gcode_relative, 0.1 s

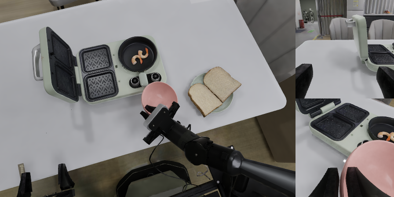R 292 -45 151, 73 47 -49, 58 -81 9, 8. L 184 289 182, 100 -2 -4, -2 -100 -4, 83. Camera 146 -15 763, 30 -7 -95, -25 -97 -1

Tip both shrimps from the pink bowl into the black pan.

T1 G91 G1 X-6.0 Y-5.6 Z-8.2 A-1.8 B0.4 C0.5 S0.0
